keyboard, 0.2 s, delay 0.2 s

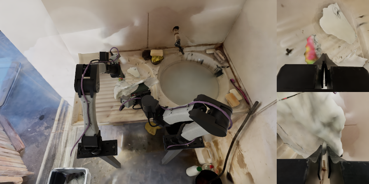R 1 732 471, -43 12 89, 9 -98 18, 9. L -121 915 662, 60 68 42, 80 -51 -31, 0. Camera 894, -1 86 50, 100 2 0

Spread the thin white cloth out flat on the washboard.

R> x9 L> s1
